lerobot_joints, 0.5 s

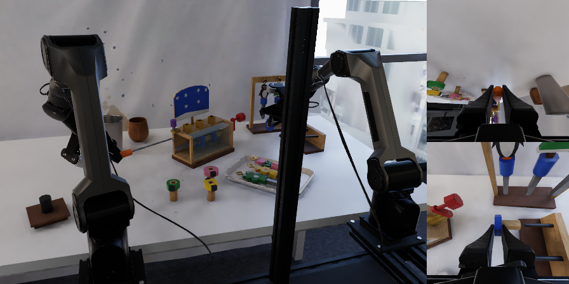R joints -6 126 -88 32 21 -32, 563 -248 82, 63 18 -76, 14 -98 -11, 14. L joints 16 106 -60 -50 50 -70, 373 299 88, 33 -47 -82, 84 54 3, 18. Camera -578 232 528, 90 -20 -40, -22 -98 0
{"right_j1.pos": -6.4, "right_j2.pos": 125.8, "right_j3.pos": -88.4, "right_j4.pos": 31.8, "right_j5.pos": 20.7, "right_j6.pos": -31.9, "right_grip.pos": 14, "left_j1.pos": 15.9, "left_j2.pos": 105.9, "left_j3.pos": -60.0, "left_j4.pos": -50.1, "left_j5.pos": 49.7, "left_j6.pos": -70.1, "left_grip.pos": 18}

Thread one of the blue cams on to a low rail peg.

{"right_j1.pos": -7.2, "right_j2.pos": 126.1, "right_j3.pos": -88.4, "right_j4.pos": 33.5, "right_j5.pos": 20.7, "right_j6.pos": -34.2, "right_grip.pos": 0, "left_j1.pos": 13.6, "left_j2.pos": 106.5, "left_j3.pos": -60.5, "left_j4.pos": -51.7, "left_j5.pos": 48.4, "left_j6.pos": -70.7, "left_grip.pos": 0}
